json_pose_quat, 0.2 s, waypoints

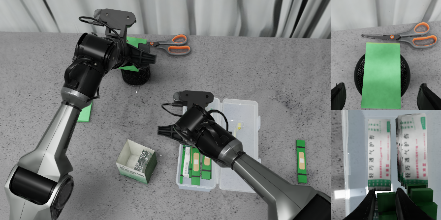R 343 -36 44, 31 -5 -95, -6 -100 3, 19. L 513 137 163, 66 -10 -75, -15 -99 0, 75. Camera 3 5 859, 45 4 -89, 4 -100 -2
{"right": {"position": [0.343, -0.036, 0.044], "rotation": [0.022, 0.987, -0.025, 0.159], "gripper": 0.019}, "left": {"position": [0.513, 0.137, 0.163], "rotation": [0.026, 0.933, -0.069, 0.353], "gripper": 0.075}}

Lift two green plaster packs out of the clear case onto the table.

{"right": {"position": [0.345, -0.036, 0.050], "rotation": [0.021, 0.987, -0.025, 0.159], "gripper": 0.003}, "left": {"position": [0.513, 0.137, 0.164], "gripper": 0.074}}
